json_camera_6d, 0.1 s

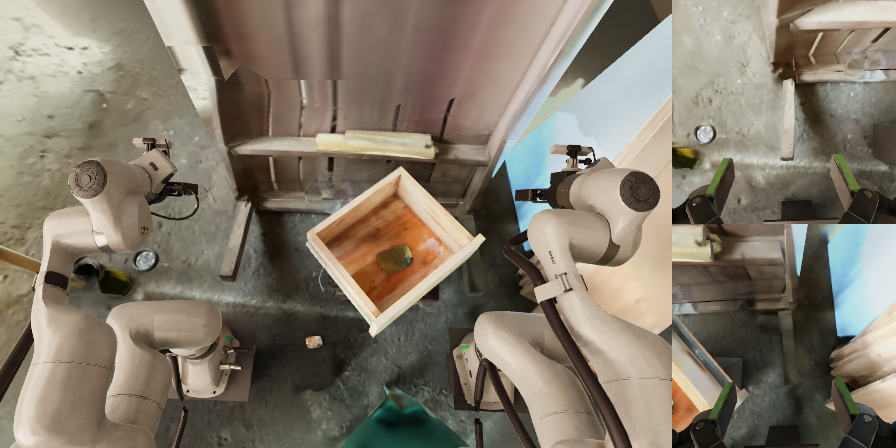R 513 -69 978, 1 -4 100, 100 4 -1, 91. L -417 -87 1001, 3 -3 100, 100 2 -3, 91. Camera 1490, -1 -42 -91
{"right": {"position": [0.513, -0.069, 0.978], "rotation": [0.039, -0.998, -0.045, 0.999, 0.039, -0.013], "gripper": 0.091}, "left": {"position": [-0.417, -0.087, 1.001], "rotation": [0.021, -0.999, -0.033, 0.999, 0.022, -0.029], "gripper": 0.091}}

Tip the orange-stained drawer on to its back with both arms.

{"right": {"position": [0.495, -0.066, 0.981], "rotation": [0.034, -0.998, -0.049, 0.999, 0.034, -0.007], "gripper": 0.091}, "left": {"position": [-0.377, -0.064, 0.992], "rotation": [0.000, -0.999, -0.045, 1.000, 0.001, -0.029], "gripper": 0.091}}
